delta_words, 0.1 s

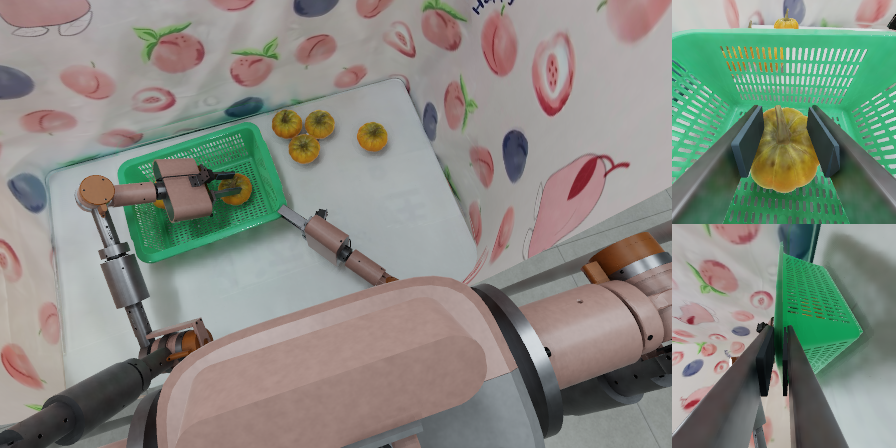R -114 842 306, -81 1 58, 1 100 -1, 7. L -246 865 388, 77 54 35, 42 0 -91, 37. Camera 942, 0 95 31, 100 0 0

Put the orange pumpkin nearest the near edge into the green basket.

R tipaway 0 close 7 L left 1 up 3 away 1 tipaway 0 close 1
